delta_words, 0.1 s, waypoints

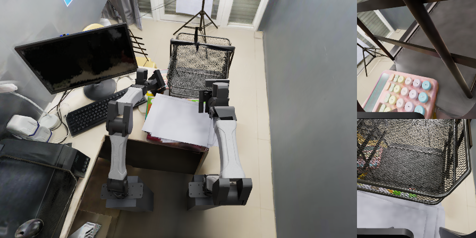R 156 767 458, -1 68 73, 100 0 2, 74. L -102 956 721, 66 51 55, 39 40 -83, 63. Camera 984, 1 89 46, 100 -1 0

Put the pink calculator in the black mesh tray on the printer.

R right 0 tipaway 0 L right 10 away 3 tipnear 2 cw 1 tipright 4 open 1
